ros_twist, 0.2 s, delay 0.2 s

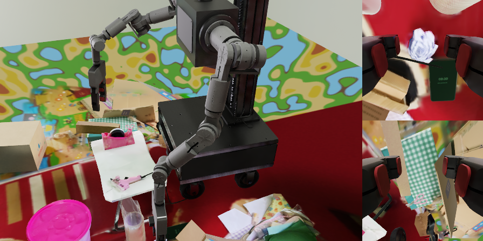R 593 -554 272, 6 -4 -100, -43 -90 1, 105. L 412 418 19, 5 0 -100, -13 -99 0, 106. Base. Camera 569 1415 1435, -22 -80 -56, -96 26 0

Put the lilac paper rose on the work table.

right_twist: {linear: {x: 0.000, y: 0.000, z: 0.000}, angular: {x: 0.00, y: 0.00, z: 0.00}}
right_gripper: {position: 0.106}
left_twist: {linear: {x: 0.000, y: 0.000, z: -0.002}, angular: {x: 0.00, y: 0.00, z: 0.00}}
left_gripper: {position: 0.103}
cmd_vel: {linear: {x: 0.000, y: 0.000}, angular: {z: 0.00}}
